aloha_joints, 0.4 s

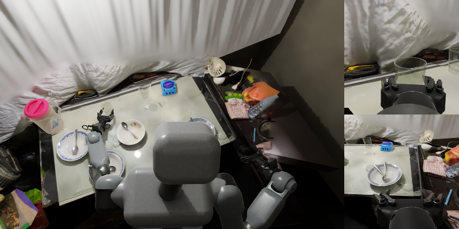R joints 84 -74 -85 117 3 -29 -79, 298 -455 227, 76 29 -58, 37 -93 2, 89. L joints 42 -72 -49 -52 -1 -5 31, 681 428 80, 97 -12 -22, -12 -99 0, 71. Camera -142 9 1372, 51 -3 -86, -2 -100 3
[0.739, -1.252, -0.859, -0.901, -0.011, -0.088, 0.549, 0.80, 1.467, -1.295, -1.482, 2.041, 0.054, -0.507, -1.382, 1.00]

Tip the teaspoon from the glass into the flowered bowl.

[0.726, -1.249, -0.854, -0.853, -0.005, -0.116, 0.547, 1.00, 1.467, -1.295, -1.482, 2.041, 0.054, -0.507, -1.382, 1.00]
